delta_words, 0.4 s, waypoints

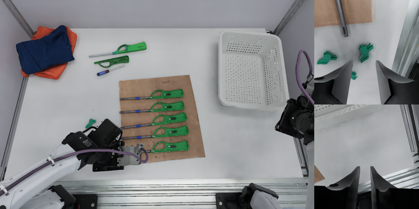R 407 685 221, 19 87 45, 92 0 -39, 20. L -175 826 137, 24 97 0, 1 0 -100, 37. Camera 870, 1 92 39, 100 -1 0

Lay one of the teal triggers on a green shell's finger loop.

R right 0 tipaway 0 close 1 L right 1 down 29 away 2 tipnear 1 open 1
